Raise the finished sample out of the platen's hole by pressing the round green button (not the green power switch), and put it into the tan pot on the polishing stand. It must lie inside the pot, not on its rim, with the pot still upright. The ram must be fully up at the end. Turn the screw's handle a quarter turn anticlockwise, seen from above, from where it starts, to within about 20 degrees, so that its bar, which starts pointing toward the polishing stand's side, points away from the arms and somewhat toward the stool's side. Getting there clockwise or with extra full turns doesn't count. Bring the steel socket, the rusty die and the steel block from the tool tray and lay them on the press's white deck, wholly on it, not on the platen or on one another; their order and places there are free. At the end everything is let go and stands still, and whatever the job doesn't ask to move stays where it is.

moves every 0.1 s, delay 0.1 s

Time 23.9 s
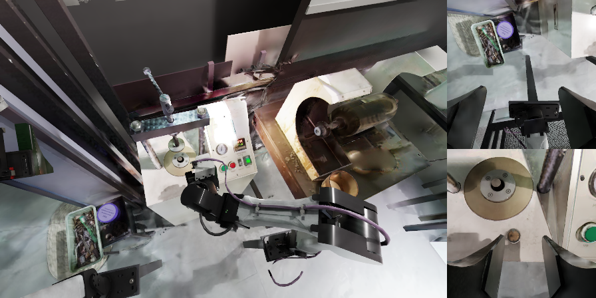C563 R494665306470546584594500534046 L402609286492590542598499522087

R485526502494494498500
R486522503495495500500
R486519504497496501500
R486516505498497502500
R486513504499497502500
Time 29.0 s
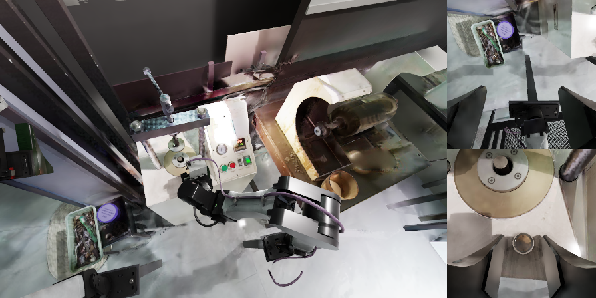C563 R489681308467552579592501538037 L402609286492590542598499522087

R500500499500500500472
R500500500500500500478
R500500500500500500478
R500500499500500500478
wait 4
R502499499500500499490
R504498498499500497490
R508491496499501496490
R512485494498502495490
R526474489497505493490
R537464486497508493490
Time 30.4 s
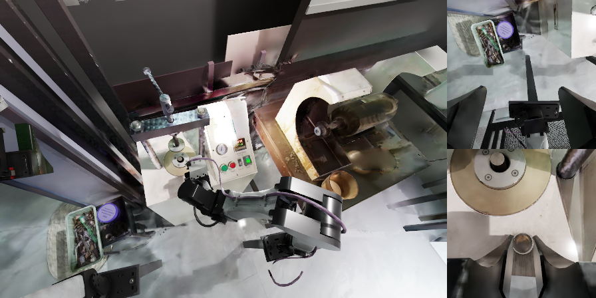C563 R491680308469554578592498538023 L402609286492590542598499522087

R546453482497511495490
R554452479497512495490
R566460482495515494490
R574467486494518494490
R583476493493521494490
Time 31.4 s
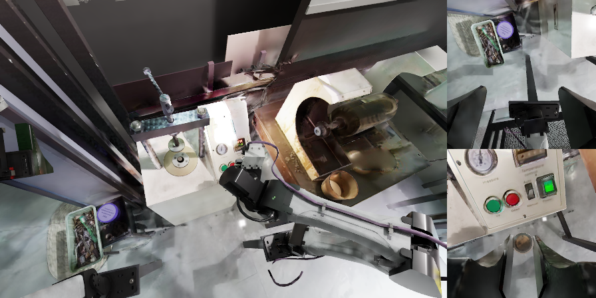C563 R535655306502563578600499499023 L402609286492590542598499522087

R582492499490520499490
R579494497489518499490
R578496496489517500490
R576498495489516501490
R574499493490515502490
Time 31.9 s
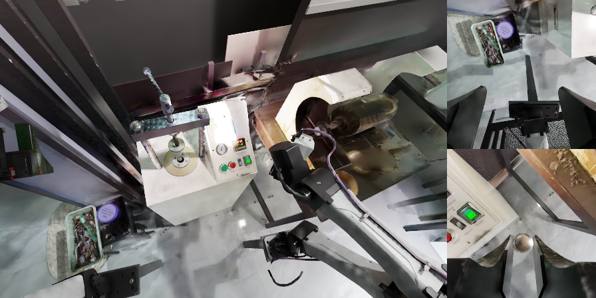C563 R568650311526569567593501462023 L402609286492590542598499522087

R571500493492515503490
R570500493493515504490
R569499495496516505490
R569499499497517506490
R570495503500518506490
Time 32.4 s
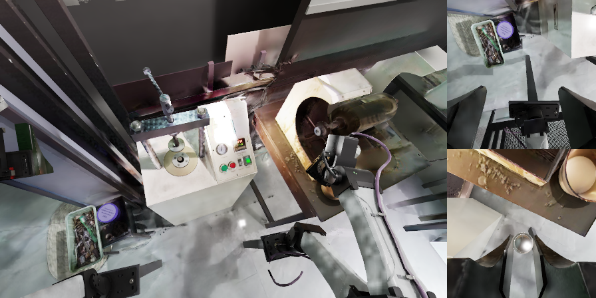C563 R602654307544578544573498431023 L402609286492590542598499522087

R572491506502518505490
R574489507503519503490
R572492509503518501490
R569496510503516501490
R554504510504511499490
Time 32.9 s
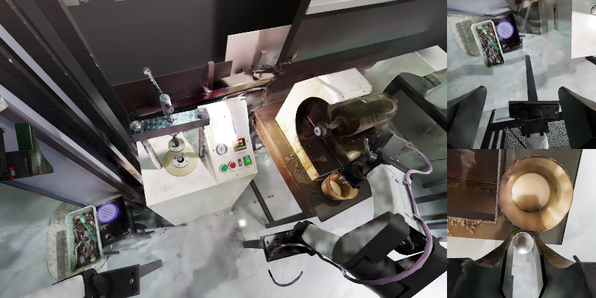C563 R631658305549585522546497411024 L402609286492590542598499522087

R542510511505507498490
R524512511505502498490
R515513510504500498490
R507511506503499499490
R502510502502499501490
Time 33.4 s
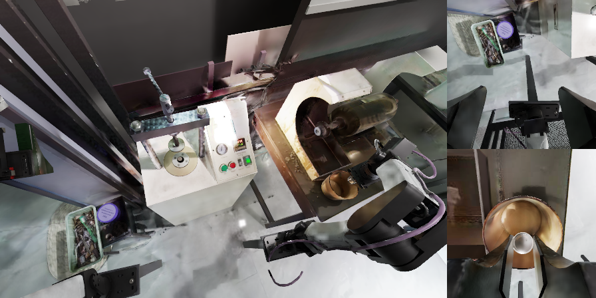C563 R643665307550585517537497407024 L402609286492590542598499522087

R501504501
R501500502
R500498503
R500498502
R499499502
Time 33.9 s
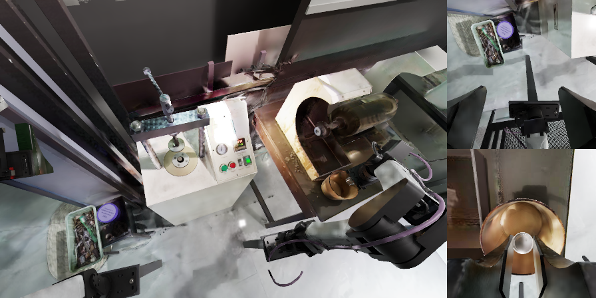C563 R644667307550585518536498407024 L402609286492590542598499522087

R499499502
hold
hold
hold
hold
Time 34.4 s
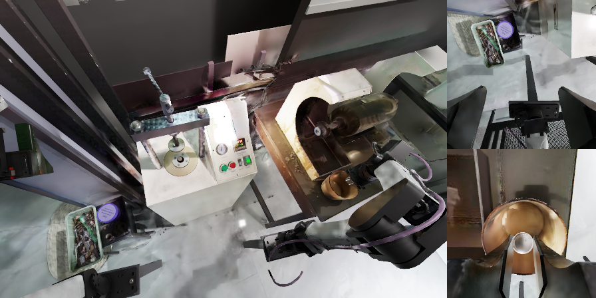C563 R644668307549585519537499407024 L402609286492590542598499522087

hold
R501502500
R502505500
R504514501
R505523502
R505532502
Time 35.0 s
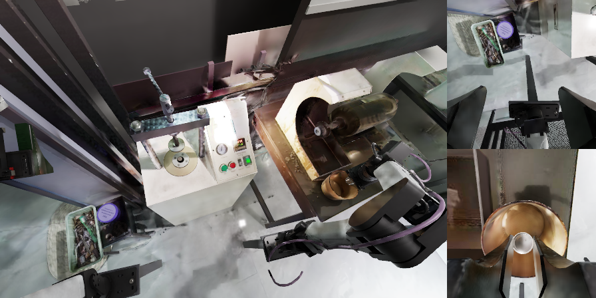C563 R644669307549585519537499407024 L402609286492590542598499522087

R505535503
R505533504
R505530505502499497490
R506524505502499497490
R506520505502499497490
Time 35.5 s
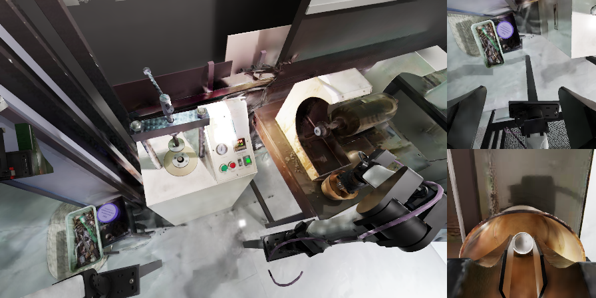C563 R644684306547586517538498407024 L402609286492590542598499522087

R506513506502500497490
R504510504
R503505503
R502503502
R501503501
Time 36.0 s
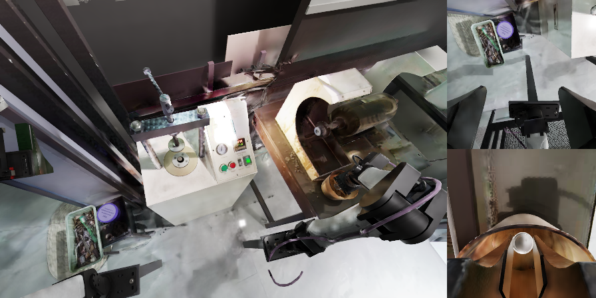C563 R645688308549585519538499408024 L402609286492590542598499522087

R500503500
R499504499
R499503499
R499502499
hold
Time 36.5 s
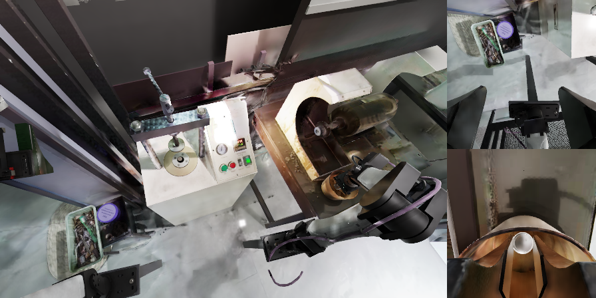C563 R645689308550585520538499408024 L402609286492590542598499522087

R500500500500500500514
R500500500500500500511
R500500500500500500509
hold
hold
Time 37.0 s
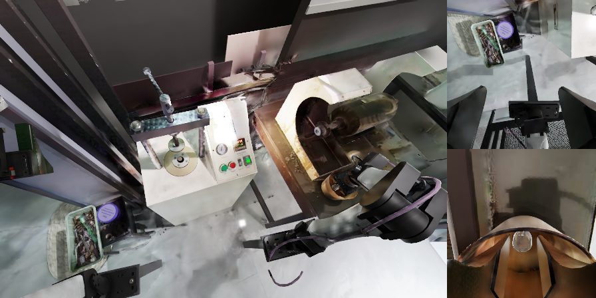C563 R645689308550585520538499408034 L402609286492590542598499522087

hold
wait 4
R500497500 L498508497499500500460
R500493500 L496516494497500500460
R501487501 L490537487494501499460
R501480501501500499500 L483551481494502500476
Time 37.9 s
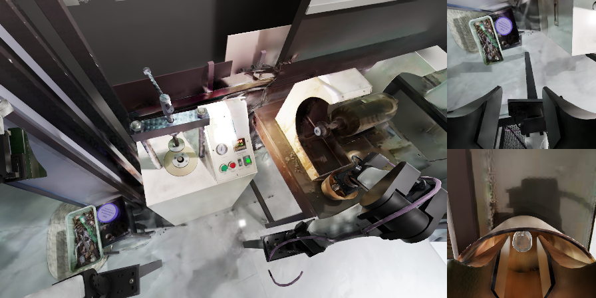C563 R645689308550585520538499408034 L402614285493592539598498522045

R501470501 L477564477494503501482
R502460502 L476568479495506501494
R503448503 L474571482495507502500
R502443502 L472572484496508502500
R493438495 L470573485496508504500
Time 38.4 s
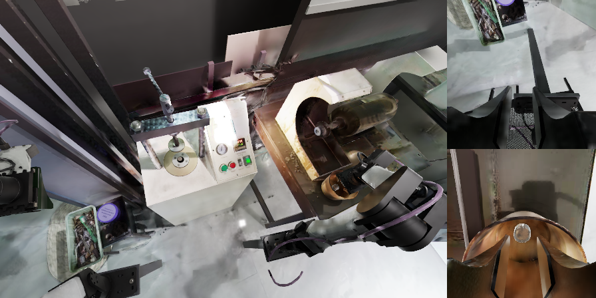C563 R645683308550584520538499408034 L396640273497597523597498523024

R485435488 L467574485496507505500
R476434481 L463578487496506506500
R471436476498500502500 L458581487496504507500
R473450478497501503500 L457581484497501509500
R476463481497501503500 L456580481498498511500
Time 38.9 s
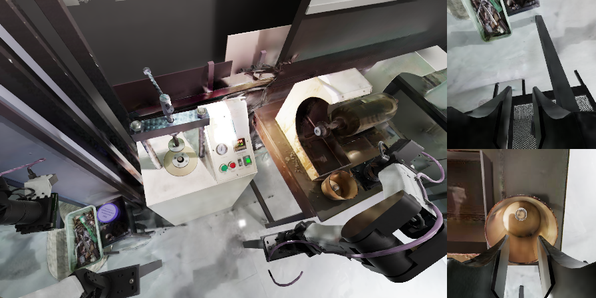C563 R643660306552582522538501408034 L388671263500599513598498520024

R482479487497501503500 L456579479500492513500
R487486490498501502500 L455578478502488514500
R492486495 L455577475505480517500
R495484497 L454575473508475519500
R497483499 L465576469507471515500
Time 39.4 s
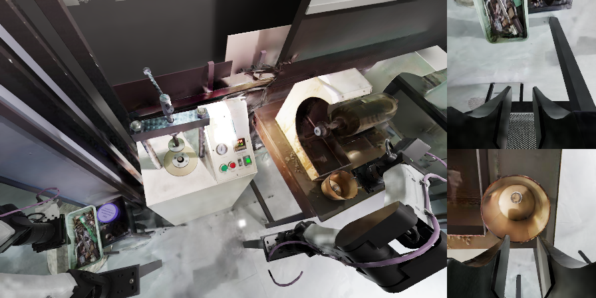C563 R638655301549585519539498408034 L376704251492599508594505534024

R498483499 L474577467507468512500
R499485500 L485579474502474504500
R499490500 L495580480499481497500
R499497500 L492570493497489494500
L487559500497494494500
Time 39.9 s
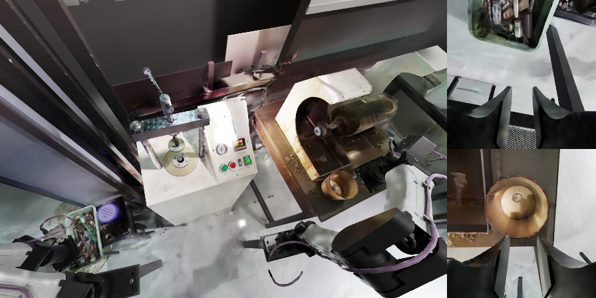C563 R637651301550584520538499407034 L374741237491599504575504566024

L492544500497497495500
L502536496496498493500
L515530491496498491500
L519527490495498490500
L519522490495498490500
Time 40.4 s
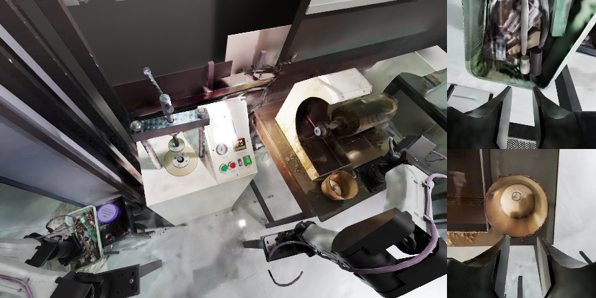C563 R637651301550584520538499407034 L366758239491600504574504567024

L519519490495498491500
L518514490496498492500
L520511489496499492500
L520507489496499492500
L519506490496499492500
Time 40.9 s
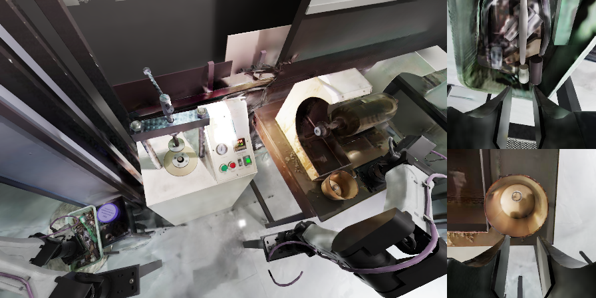C563 R637651301550584520538499407034 L366763239494600503574503567024

L519505490496499493500
L519505490496499493500
L520505489496499493500
L520505489496499493500
L517504490497499494500
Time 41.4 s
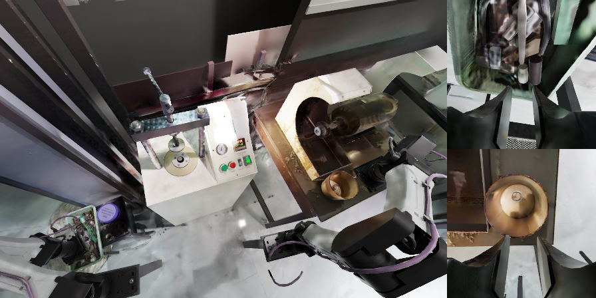C563 R637651301550584520538499407034 L368764239496600502574502567024

L511501493498499496500
L504500497
hold
hold
hold
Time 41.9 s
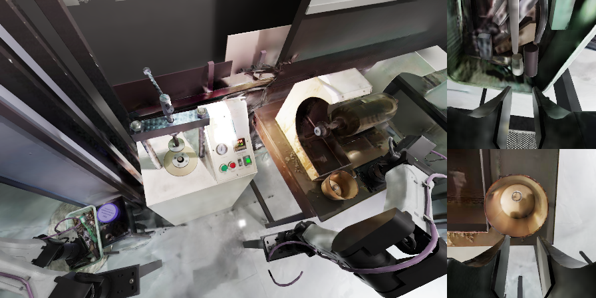C563 R637651301550584520538499407034 L371765237500600500573500568024

hold
L499501500
L498502499500499500500
L496504498500498501500
L495506497
L494508496500497501500
L493509496500497501500
L493509497
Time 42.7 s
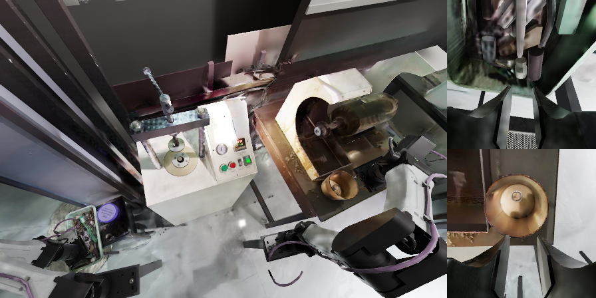C563 R637651301550584519538499407034 L370767236500600500572500570024

L495509497500498501500
L498509498
L500508499
L499507499
L498505500
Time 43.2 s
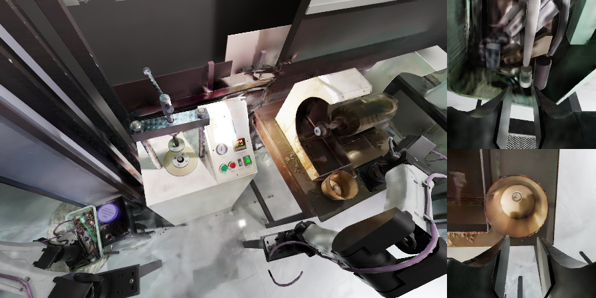C563 R637651301550584520538499407034 L369770235500600500570501571024

L497503500
L497502500
L497502500
L497501500
L497501500
L497501501
L497501501
L497501501
L497500501
L497500501
L497500501
L497500501
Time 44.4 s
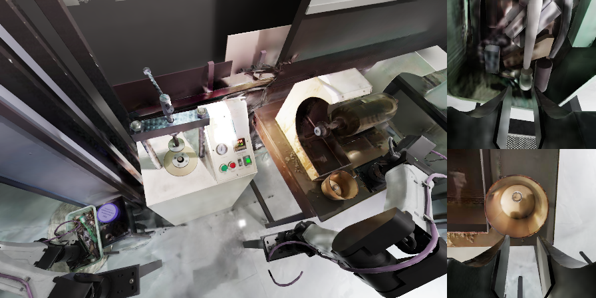C563 R637651301550584520538499407034 L369771235500600500570501571024

L498500501
hold
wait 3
L500501500
L500502500
L501503501
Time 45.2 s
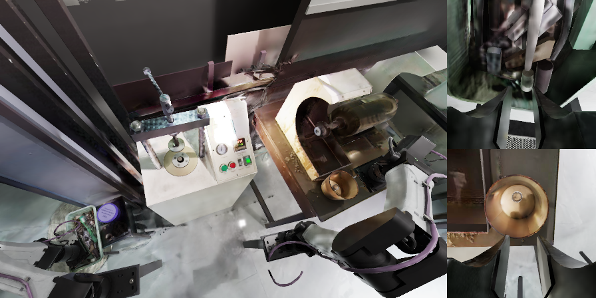C563 R637651301550584520538499407034 L368771235499600500570501571024

L502504500
L503505500500500499500
L502506500
L501506500
L501505500
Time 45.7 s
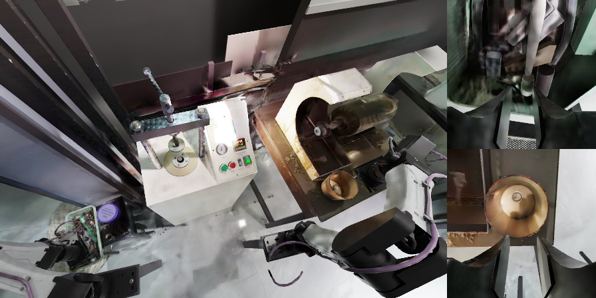C563 R637651301550584520538499407034 L368773235499600500570501571024

L501504499
L500504498
L500504498500499499500
L501503497
L503502498
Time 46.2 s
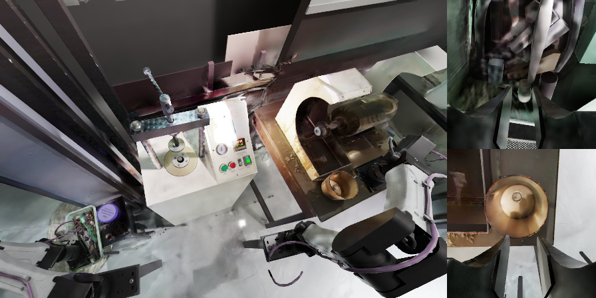C563 R637651301550584520538499407034 L367775235498600500570501572024

L504501498
L504501498
L504500498
L505500498
L505500498
L505500499
L505500499
L504500499
L504500499
L504500499
L503500500
L502500500
hold
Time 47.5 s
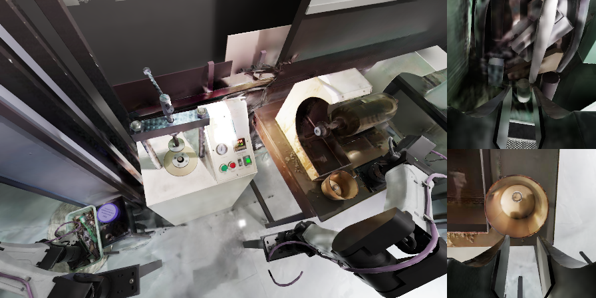C563 R637651301550584520538499407034 L368775234499600500569501572024

hold
L501500500500500500476
L501500500500500500476
L500500500500500500485
L500500500500500500485
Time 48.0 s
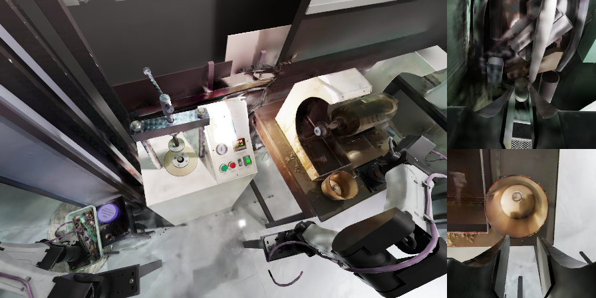C563 R637651301550584520538499407034 L368775234499600500569501572016

L500500500500500500485
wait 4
L495496502501500501490
L489492504501500503490
L487487504501500503490
L485482504501500504490
L483477505501500505490
L483471505501500505490
L482467506502500506490
L481465506502500506490
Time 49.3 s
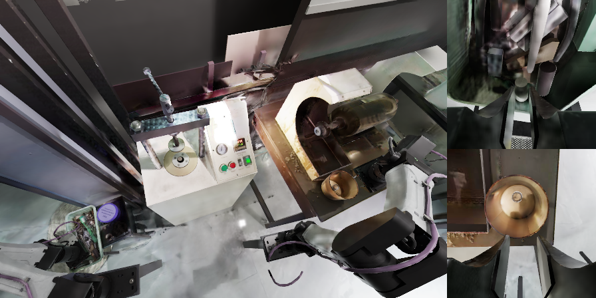C563 R637651301550584520538499407034 L368771234499600500569501572016

L482460506502501506490
L483457507502502506490
L490445510501509505490
L498435513501515503490
L505422516500523502490
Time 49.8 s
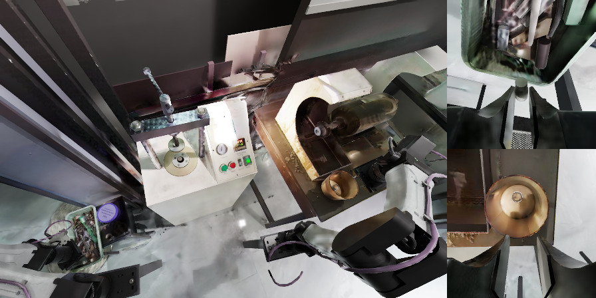C563 R637651301550584520538499407034 L368757234497600500570502571016

L508415519500529501490
L513412520499533500490
L519412519499535498490
L531417518498539497490
L542420517497542496490
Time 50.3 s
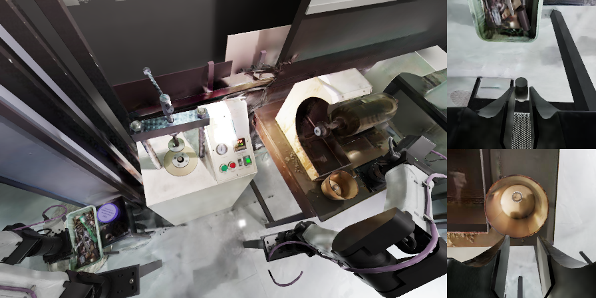C563 R637651301550584520538499407034 L373724242496600501591503542016

L555426517496546496490
L561430517495548496490
L566436516495550496490
L570441514495551497490
L573445511494552497490
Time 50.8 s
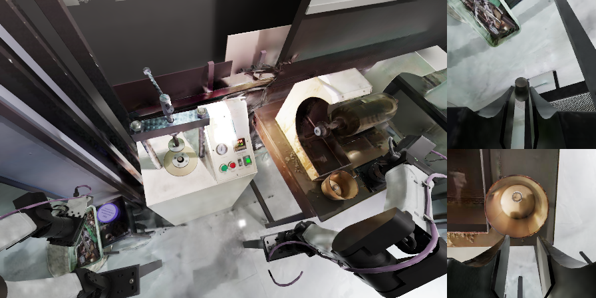C563 R637651301550584520538499407034 L393696254497600503598504480016

L574447509494551498490
L572449512494550499490
L568448521497549500490
L568455530499547500490
L568462533500545500490
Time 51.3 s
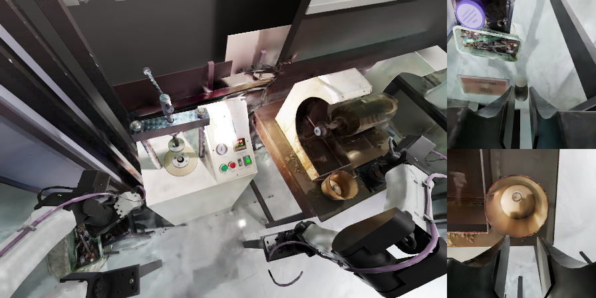C563 R637651301550584520538499407034 L424677263500600499559500419016

L569475538499543500490
L569485542500542500490
L570491548501542500490
L571493551502542499490
L572493553503542498490
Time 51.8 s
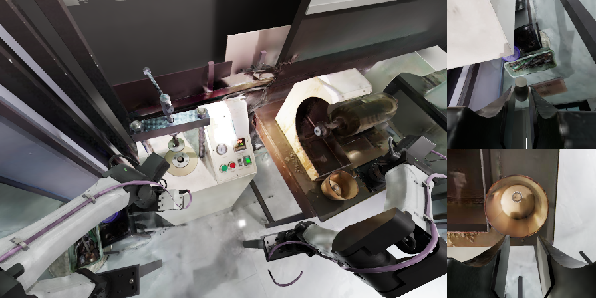C563 R637651301550584520538499407034 L452672279498600497505497400016

L572493552503542498490
L564494545502539498490
L556496538502536499490
L538505524501527500490
L525513514500520500490
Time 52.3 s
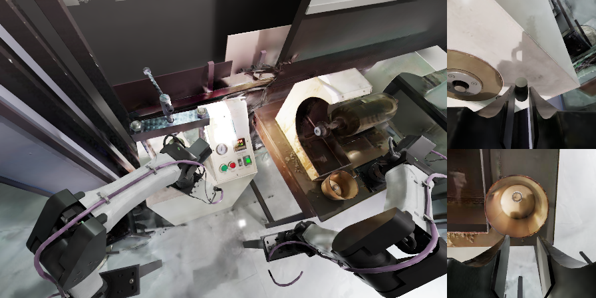C563 R637651301550584520538499407034 L477673298499600499460499408016

L513517506500513500490
L511517506502508499490
L511513507504506497490
L511514506504504497490
L510512505503504497490
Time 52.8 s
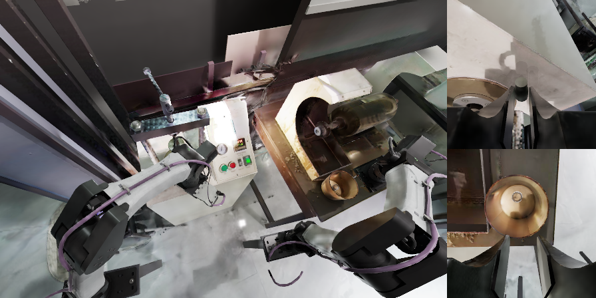C563 R637651301550584520538499407034 L479680299497600496450495414016

L509509505503503498490
L509505504504503498490
L508502503504503498490
L508502503503503498490
L508500503503503498490
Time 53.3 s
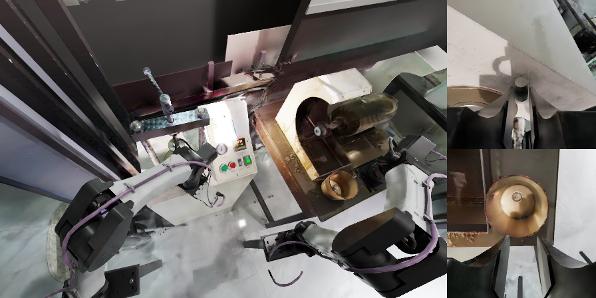C563 R637651301550584520538499407034 L479683300497600497449496414016

L509500503503503498490
L507500503503503498490
L504500502502502498490
L501499502
L501497502
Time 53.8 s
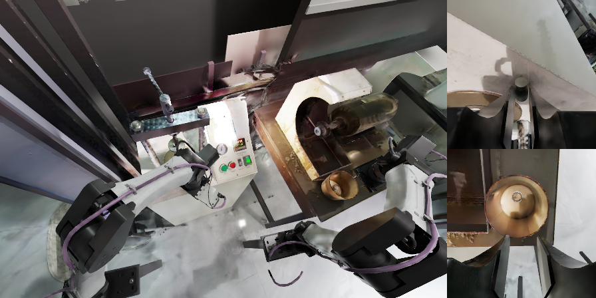C563 R637651301550584520538499407034 L481684300498600498447498415016

L500498501501500499514
L500500500501500499512
L500500500501499499511
hold
L500496501
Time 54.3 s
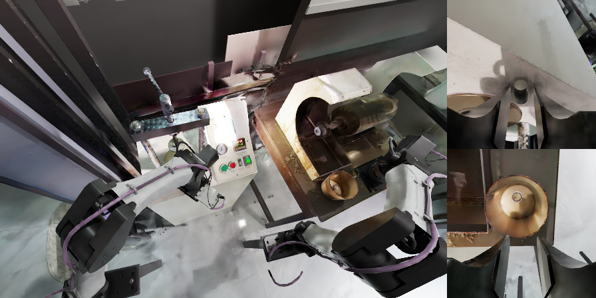C563 R637651301550584520538499407034 L481685300499600499447498415028

L500496500
L499496500
L499496500
L499496500
L499497500
L499497500
L499497500
L500497500
L500497500
L500497500
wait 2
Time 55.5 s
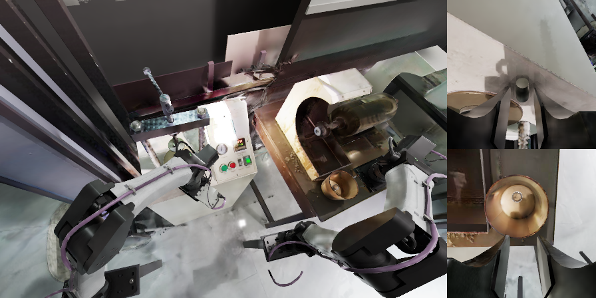C563 R637651301550584520538499407034 L481684300499600500447499415028

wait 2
L500496500
L500491501501501499500
L500483501503501498500
L501476501505501496500
L495472496505498496500
L490471492505496496500
L470480477501484498500
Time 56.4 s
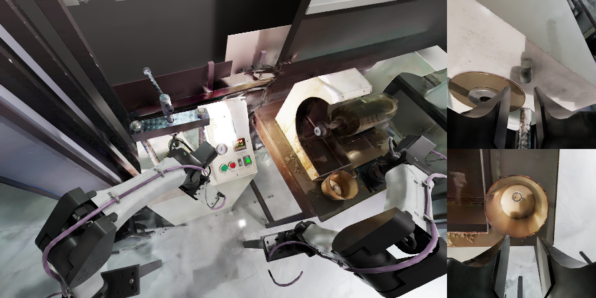C563 R637651301550584520538499407034 L481676300504600506448507415028

L452489464498473499500
L435496454496465501500
L430497453495461501500
L430497452496460501500
L429497451495459502500
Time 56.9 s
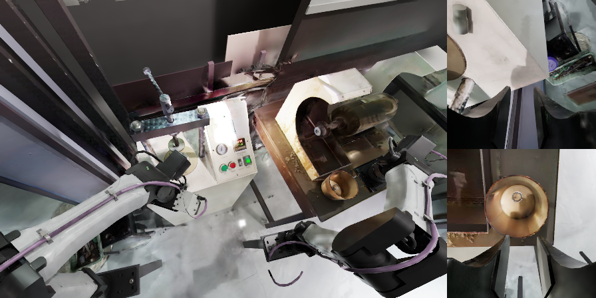C563 R637651301550584520538499407034 L461670284503600506480506402028

L426503450494456502500
L424508451493454502500
L424519455493451501500
L426526459493449501500
L430534469496448500500
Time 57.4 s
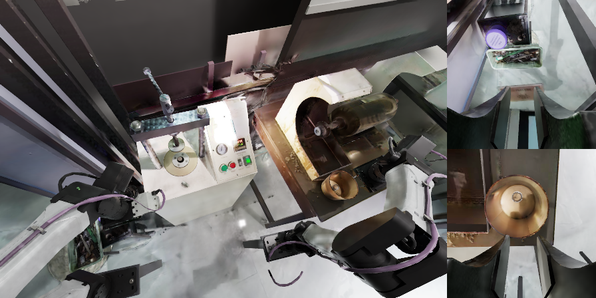C563 R637651301550584520538499407034 L430671266500600502541502409028

L433538482500449500500
L432540493504450501500
L430543498506451502500
L427548498508451503500
L425551498510451505500
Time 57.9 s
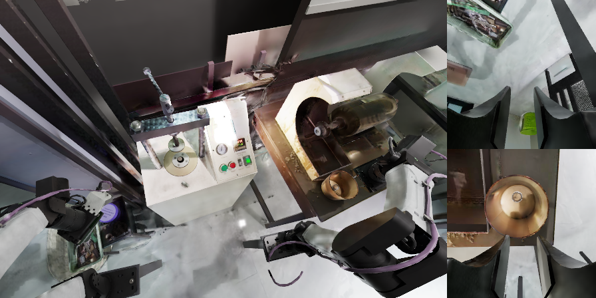C563 R637651301550584520538499407034 L401685255501600498593499463028

L425556495512451507500
L425559493514451509500
L430565488517451511500
L434570485519451512500
L451576481517454509500
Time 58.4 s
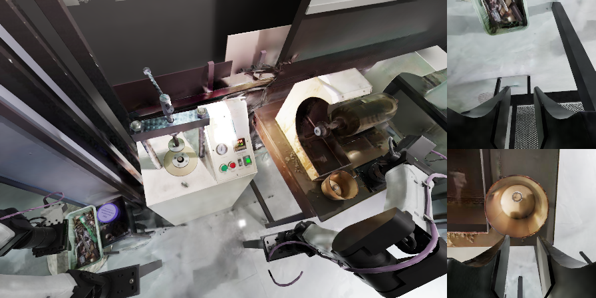C563 R637651301550584520538499407034 L376708245494600504595504532028

L466581477516456505500
L481585485512466499500
L484587494509474495500
L482579508506487495500
L487570514504495494500
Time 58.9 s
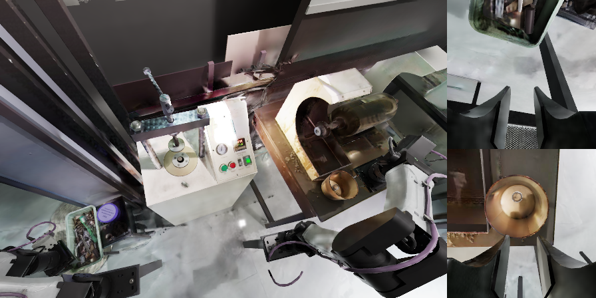C563 R637651301550584520538499407034 L371740234497600509567495574028

L496556513502500493500
L507548510501501492500
L516540507501502491500
L522536504500502489500
L523532503500502489500
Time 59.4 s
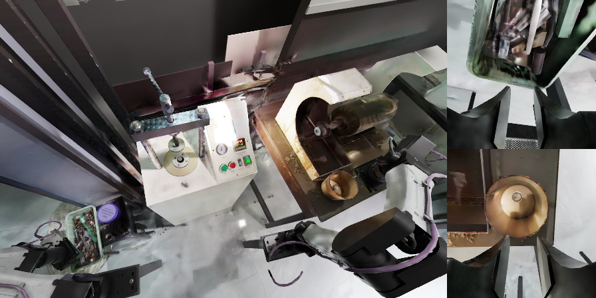C563 R637651301550584520538499407034 L364758237499600510565493576028

L522528503500502490500
L522524503500502491500
L524522502501502492500
L524522502501502492500
L524521502501502493500
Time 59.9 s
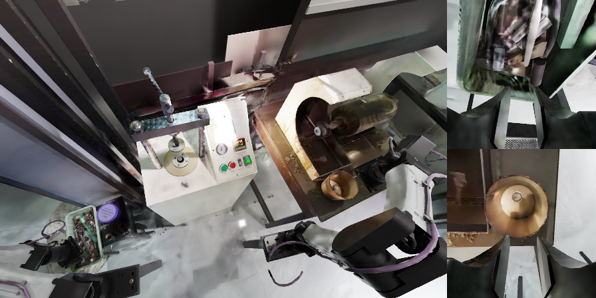C563 R637651301550584520538499407034 L365765238503600509566491575028

L523520503501503493500
L522518504501503493500
L520516503501502494500
L521515502501502494500
L522514500501502494500
